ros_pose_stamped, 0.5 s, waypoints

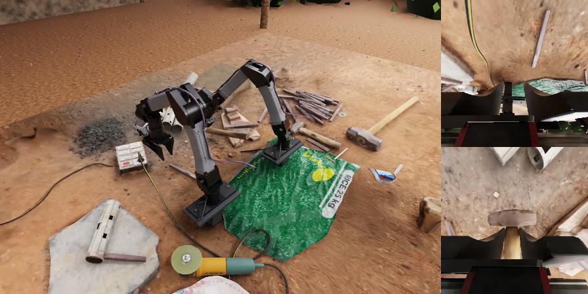R 433 -108 108, 56 6 -82, 4 -100 -4, 34. L 299 243 190, -2 0 -100, 14 -99 0, 48. Camera -538 734 966, 56 -56 -61, -71 -71 0
right_pose: {position: {x: 0.4329, y: -0.1080, z: 0.1085}, orientation: {x: -0.955, y: -0.016, z: -0.296, w: 0.024}}
right_gripper: {position: 0.0338}
left_pose: {position: {x: 0.2987, y: 0.2427, z: 0.1898}, orientation: {x: -0.997, y: -0.072, z: 0.009, w: 0.000}}
left_gripper: {position: 0.0476}

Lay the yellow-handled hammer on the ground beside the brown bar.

right_pose: {position: {x: 0.4762, y: -0.0027, z: 0.1051}, orientation: {x: -0.921, y: 0.035, z: -0.379, w: 0.078}}
right_gripper: {position: 0.0000}
left_pose: {position: {x: 0.2988, y: 0.2426, z: 0.1897}, orientation: {x: -0.997, y: -0.072, z: 0.009, w: 0.000}}
left_gripper: {position: 0.0478}
